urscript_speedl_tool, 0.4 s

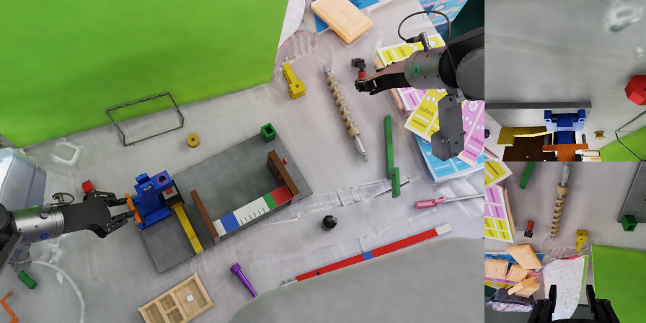R 230 683 401, -24 86 45, -88 0 -47, 38. L -230 832 200, 63 71 33, -47 1 88, 23. Camera 928, 0 94 34, 100 0 0

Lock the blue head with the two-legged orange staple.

speedl(in_tool([0.000, 0.000, 0.000, 0.00, 0.00, 0.00]), a=5) # right
rq_move(116) # right
speedl(in_tool([0.016, -0.002, 0.023, 0.01, 0.00, 0.01]), a=5) # left
rq_move(255) # left
